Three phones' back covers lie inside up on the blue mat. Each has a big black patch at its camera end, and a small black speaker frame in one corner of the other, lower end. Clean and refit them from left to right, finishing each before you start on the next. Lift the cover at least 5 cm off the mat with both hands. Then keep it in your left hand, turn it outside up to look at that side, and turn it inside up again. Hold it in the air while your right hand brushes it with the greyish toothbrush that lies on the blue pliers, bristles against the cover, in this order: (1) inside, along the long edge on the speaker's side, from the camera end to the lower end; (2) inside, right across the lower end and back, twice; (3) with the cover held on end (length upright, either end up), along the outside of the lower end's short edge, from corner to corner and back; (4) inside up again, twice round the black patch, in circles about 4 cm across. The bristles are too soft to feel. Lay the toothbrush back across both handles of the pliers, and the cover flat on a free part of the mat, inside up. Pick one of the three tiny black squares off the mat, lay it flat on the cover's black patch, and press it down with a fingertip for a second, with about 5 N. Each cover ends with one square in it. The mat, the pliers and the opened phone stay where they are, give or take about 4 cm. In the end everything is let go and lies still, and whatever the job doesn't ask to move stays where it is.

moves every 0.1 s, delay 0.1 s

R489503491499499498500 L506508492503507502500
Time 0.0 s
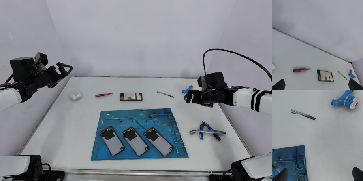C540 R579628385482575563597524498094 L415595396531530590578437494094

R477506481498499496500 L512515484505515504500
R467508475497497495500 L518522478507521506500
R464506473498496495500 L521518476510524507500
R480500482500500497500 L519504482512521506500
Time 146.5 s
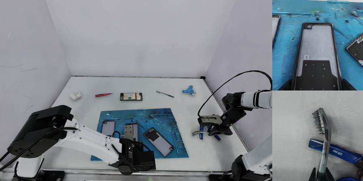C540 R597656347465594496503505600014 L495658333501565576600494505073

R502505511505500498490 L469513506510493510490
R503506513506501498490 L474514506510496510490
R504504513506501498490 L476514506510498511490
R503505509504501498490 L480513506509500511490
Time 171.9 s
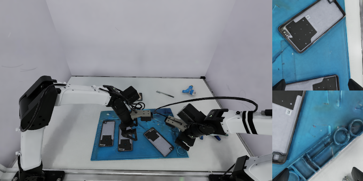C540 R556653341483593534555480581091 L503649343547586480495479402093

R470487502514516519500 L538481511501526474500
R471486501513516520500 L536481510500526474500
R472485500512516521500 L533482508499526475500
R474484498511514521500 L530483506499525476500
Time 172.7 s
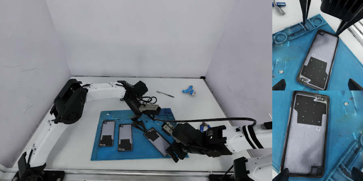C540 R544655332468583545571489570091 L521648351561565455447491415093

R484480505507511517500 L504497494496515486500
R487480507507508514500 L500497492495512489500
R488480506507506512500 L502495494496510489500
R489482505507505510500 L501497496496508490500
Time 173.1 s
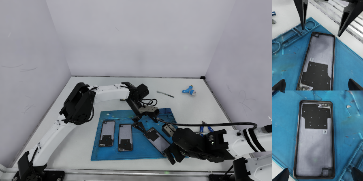C540 R541654330463580548576496565091 L523651350559559445435495424093

R490484504506504509500 L500499496496506492500
R490484504506504509500 L501497498496506492500
R491484504506504509500 L503497499496505492500
R491484504506504508500 L503497499496505492500
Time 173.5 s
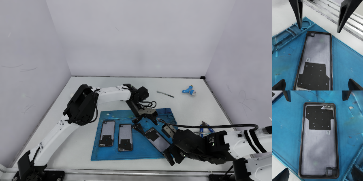C540 R539653329461579548576498565091 L522654349558556441430497429093

R491484506507504508500 L501495499496503493500
R492485507507504507500 L502492500496502494500
R493485508507504507500 L503489501497501494500
R494485509506504507500 L504488501497500494500
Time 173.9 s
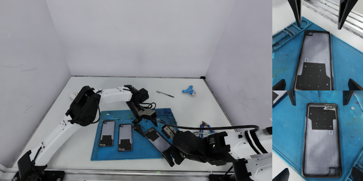C540 R539653328460578548576499565091 L522655349557555438427498431093

R494486508506504507500 L504489501497500495500
R494486508506504506500 L503490501497500495500
R495487508505504506500 L503491501497500496500
R496490506504503504500 L502493501498500497500
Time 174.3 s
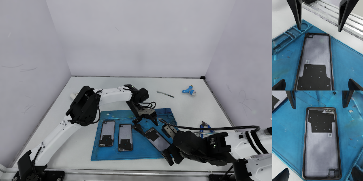C540 R538651329459576550577499564091 L522654349558552437427499432093

R498494504502502503500 L501497500
R499497502
hold
hold
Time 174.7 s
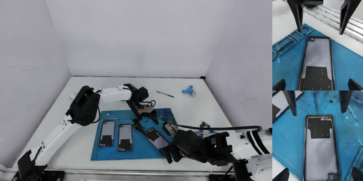C540 R537649330457573554578500562091 L523652349559550437427500432093

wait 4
R496510504501499501500 L502511499
R493517507501498502500 L504519498501499500500
R491522509501498503500 L506525498
R491520509501497503500 L506524498
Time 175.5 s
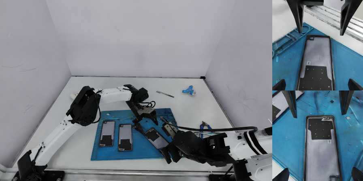C540 R537652331457572554579501562091 L522655349559550436427499431093

R491513506501497503500 L506517501
R492509503501497503500 L505513500
R495509500500497501500 L503511498
R499512499 L502511497
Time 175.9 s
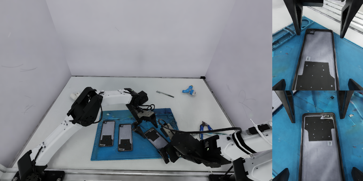C540 R536656333456571555579502561091 L523660349560550437428499431093

R501512498 L502510498
R503512497499498498500 L502507499
R504511496499497497500 L502505501
R502509496499497497500 L502504500
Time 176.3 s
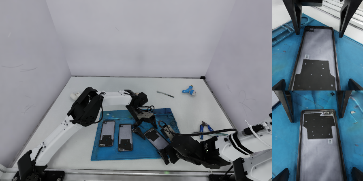C540 R536658333456571555579502561091 L522662349560550437428499431093

R502507497499497498500 L502503500
R501507497499498498500 L502503500
R501506497499498498500 L502503500
R500506497499497498500 L502503500
R501506498499498498500 L502503500
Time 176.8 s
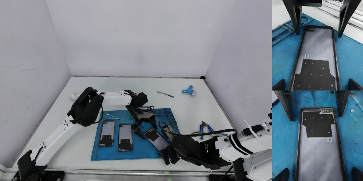C540 R537659332456571555579501561091 L522662349560550437428499431093

R501505498499498498500 L502502500
R500504498 L501502499
R499502498 L500502499
R500502498 L500502499
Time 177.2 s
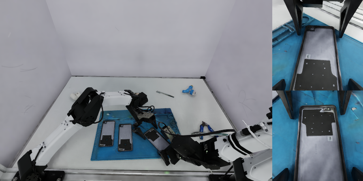C540 R537660332456572554578501562091 L523662349560550438428500431093

R500502498 L500502499
R500502498 L500502499
R500502499 L500502499
R500502499 L500502499
R501502499 L500502499
R501502499 L500502499
R500502499 L500502499
R501502499 L500502499
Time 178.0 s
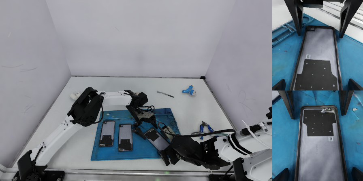C540 R537660332456572554578501563091 L523662349561549438428500430093

R501502499500500499477 L500502499500500501476
R501502499500500499477 L500502499500500501476
R502502499500500499484 L499502499500500501484
R502502500500500499495 L499502499500500501494
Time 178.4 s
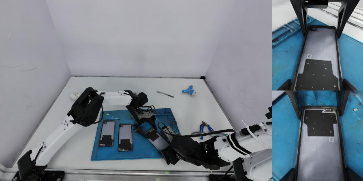C540 R536660332455571554578501563074 L523662349561549438428500430075

R502502500500500499495 L499502499500500501494
R502502499500500499495 L499502499500500501494
R501493499499497498505 L499489500500500501504
R501485500499495498500 L500476501501500500500
R508475498497493494500 L497461499500500502500
R514467496497490491500 L495447498499500502500
R509465499499492493500 L494448500
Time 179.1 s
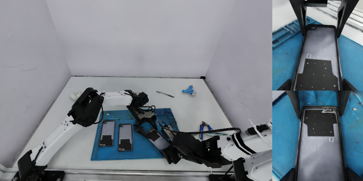C540 R538657331455574550576502565074 L524661348560549437429498430075

R504470501501494496500 L493454502
R500478502503496497500 L492465503501500500500
R499483503503497498500 L493471503
R498482504504497499500 L494472504
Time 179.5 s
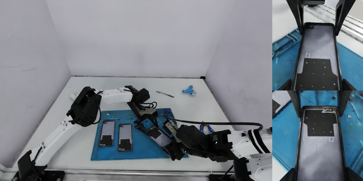C540 R539650331454575548574503567074 L524654348560550437428497430074

R498480505504498500500 L494471505502500498500
R497478506505498501500 L495471505
R496477506505498501500 L495472505502500498500
R495477507505498502500 L495472505502500498500
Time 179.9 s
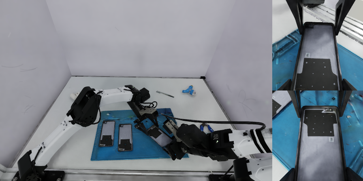C540 R539649331454575547574503567074 L525653348559550437428497430074

R495478507505498502500 L495473505
R494480506505498502500 L494475505
R494480506505499502500 L494475505
R494480506505499502500 L494475505502500497500
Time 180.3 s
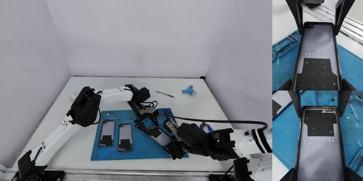C540 R539648331454575547574503567074 L525652348559550437428497430074

R495481506505499502500 L495476504502500497500
R495483506505499502500 L496479502501500497500
R497488505504499502500 L498484502501500497500
R498494504503500501500 L500491501500501497500
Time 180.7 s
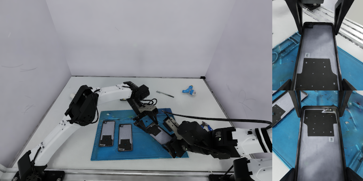C540 R538645332453573548573502568074 L523648349559552438429498430074

R499498502 L502497500499501497500
L503499499
L503501498
R500502500 L503502498
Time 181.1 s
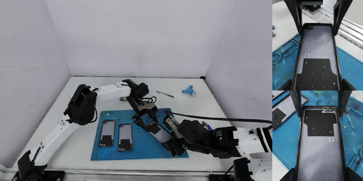C540 R537643333452572550573501569074 L523646349559552439428500430074

R500502500 L503502499
R500502500 L502502499
R500502500 L502502499
R500502499 L502502499
R500502499 L502502499
R500502499 L502502499
R501502500 L502502499
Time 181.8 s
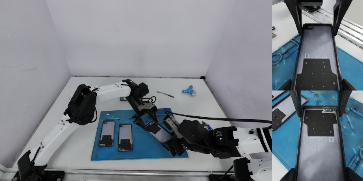C540 R537643333452572550573500569074 L523646350560551438428500430074

R501502500 L502502499
L501502498
L501501498
hold
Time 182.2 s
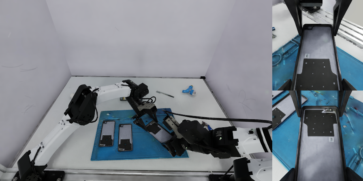C540 R538643333452572550573500568074 L523646350560550438428500431074

hold
R500501499500500500516 L501501498499499501490
R500501499500500500516 L500501499
R500501499500500500513 L500501499
R502502499 L499504501502500502490
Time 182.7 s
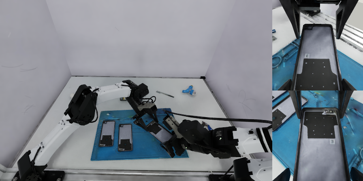C540 R537643333452572550573501568088 L523645349561547436428499430073

R502503499 L498504502504500503490
R502502500 L498504502504500502490
R501487500 L498503503504500502490
R500471500 L498503503504500502490
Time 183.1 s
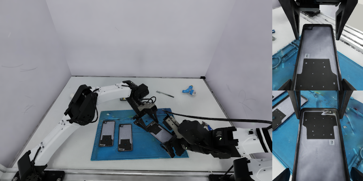C540 R537643333452572550573501568089 L523646348561547436428498430073

R499471500 L499501503503500502490
R506470512501497494460 L499500502
R518480521501495485460 L500498502
R531490526499491476460 L500497501
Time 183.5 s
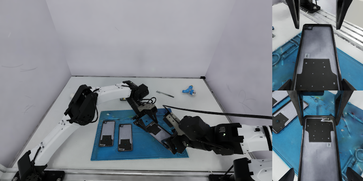C540 R538638334454573550573499569063 L523647349560550437428498430073

R535493526498487473481 L500497501
R537500520495482472487
R539505516493480473500
R528504507493482480500
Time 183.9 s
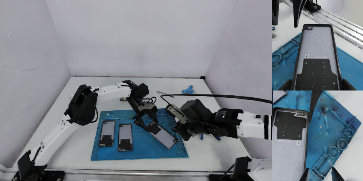C540 R549637345470582548568483572033 L523647349560550438428499430073

R528505505491481483500
R529505504490479484500
R526503505491482487500
R528503505490482490500 L500497515503496497490
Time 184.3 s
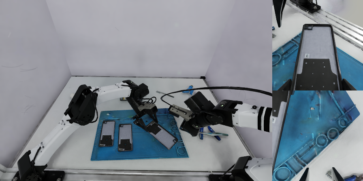C540 R560640349481590538555478581033 L523646349560550438428499430073

R526504501489480492500 L500495530505492494490
R528505501488479493500 L500493544507488492490
R532506501487479495500 L498487554509486490490
R531506497487478498500 L498477559511484488490
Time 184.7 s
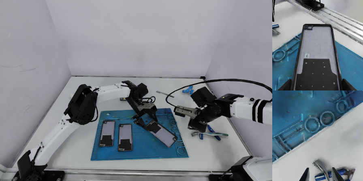C540 R571644351486595527543481588033 L523649354564550441431502427073

R531505496487477501500 L499469559513484486490
R518501494490481502500 L501471542510489489490
R517499493491480506500 L502469540511490488490
R518498492491479509500 L501470541511489488490
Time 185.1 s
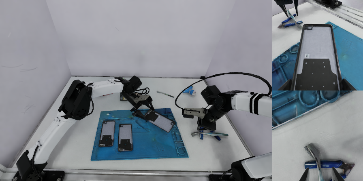C540 R583648352487598514531491595033 L522645368575548454442514420073

R525499492490479511500 L499468547512487487490
R529495492493480514500 L495461552513486486490
R524490489496479517500 L494455555514485484490
R521485488498479519500 L493453553514486484490
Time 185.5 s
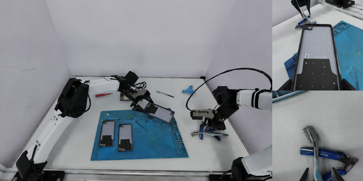C540 R594650351479598505520500598033 L522640379583544465452525416073

R510485491499483516500 L492452548514486484490
R498487492499486512500 L491449545515487484490
R489489493499489509500 L490450540514488484490
R487489494498493508500 L489445538515488483490
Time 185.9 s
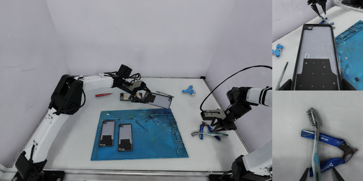C540 R601649350470595502509500600033 L520632391591536479465538414073

R488489495498496507500 L488442536515488483490
R489489496498497507500 L487441533515489483490
R491491496498498506500 L486437530516489482490
R493494496498499504500 L484434526517490481490
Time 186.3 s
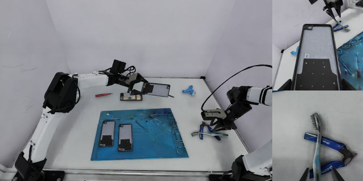C540 R600647350467594501505500600033 L517621400596526490478549416073

R496498495498500502500 L483435522516490481490
R498500497 L481432518517491481490
L480430514517492480490
L479430510517492480490
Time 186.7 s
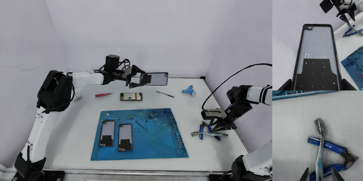C540 R598646349464593499504502600033 L514609405599513498491560421073

L478429504517493480490
L477429499517494480490
L476430495517495480490
L475431490517496480490
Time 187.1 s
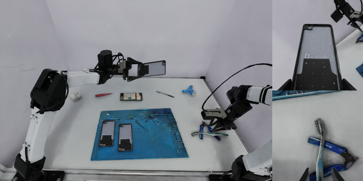C540 R598646348463593499503502600033 L510595406600498502503570428073

L473433485517497480490
L472435481516497480490
L477447484513497484490
L476449480513498484490
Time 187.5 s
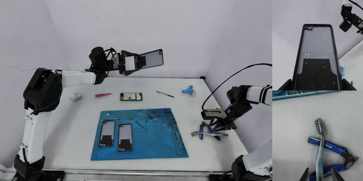C540 R598646348463593499503502600033 L506581402599484501514577437073

L475450477513499483490
L473451474513500483490
L475455477512499484490
L475458477511499485490
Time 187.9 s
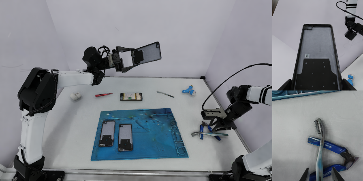C540 R598646349464593499504502600033 L502571396596473497521581445073

L476463478510499487490
L478467480508499488490
L479471483507499489490
L481474486506499490490
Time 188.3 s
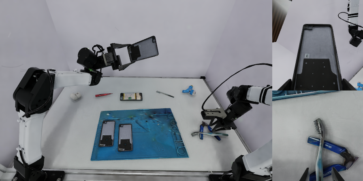C540 R598646349464593499504502600033 L499564390594466492527583451073

L482478488505499491490
L484480490503498492490
L484482491503498493490
L484482492502498493490
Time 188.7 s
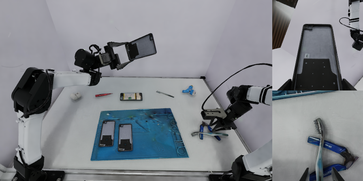C540 R598646349464593499504502600033 L497561387592462489530584455073

L485481492503498493490
L486484494501498493490
L487486496522488491490
L488488498542478489490
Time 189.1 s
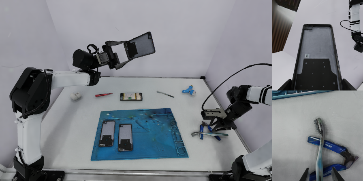C540 R598646349464593499504502600033 L496559384591460487532585458073

L489489499561469487490
L489489500571464486490
L489489500576462485490
L489489501578461485490
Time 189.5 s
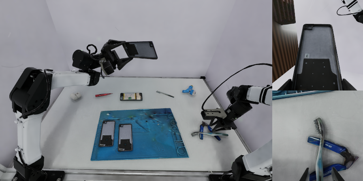C540 R598646349464593499504502600033 L495558384591460486542590512073

L489489501579460485490
L489489501580460485490
L489489501560469487490
L489489501539479490490
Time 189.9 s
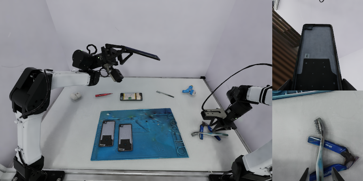C540 R598646348464593499504502600033 L495557384591461485536553577073

L489489501521487492490
L489489501512491494490
L489489501507494494490
L489489501504495495490
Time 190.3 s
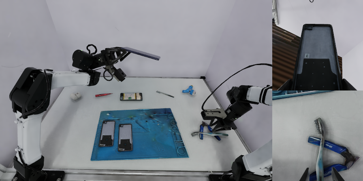C540 R598646348464593499504503600033 L495557384591461485529532590073

L490490501502496495490
L493491500501497496490
L496492500500498496490
L499496502499499498490
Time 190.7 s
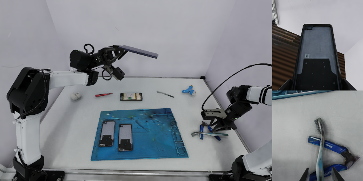C540 R598646348464593499504503600033 L492554383590459486527527593073

L500500503
L501502503
L501502502
L502503502
